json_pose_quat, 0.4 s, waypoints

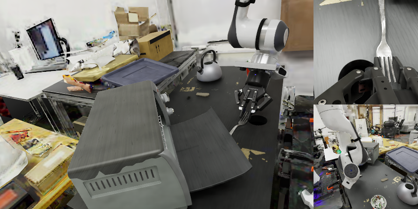R 336 -103 17, 19 67 -72, 96 -27 0, 23. Camera 233 550 468, 52 -71 -48, -85 -49 -20
{"arm": {"position": [0.336, -0.103, 0.017], "rotation": [0.229, -0.739, -0.558, -0.299], "gripper": 0.023}}

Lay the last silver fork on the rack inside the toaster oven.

{"arm": {"position": [0.306, -0.119, 0.166], "rotation": [0.235, -0.732, -0.562, -0.306], "gripper": 0.000}}
